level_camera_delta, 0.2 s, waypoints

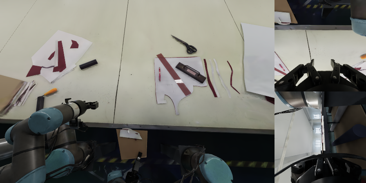R 6 775 -99, 35 -5 93, -4 100 7, 5. L -288 609 188, 2 88 47, -100 0 4, 68. Camera 794, -1 92 39, 100 1 0

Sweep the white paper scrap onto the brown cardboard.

R506461512501505501495 L500500501500500500499
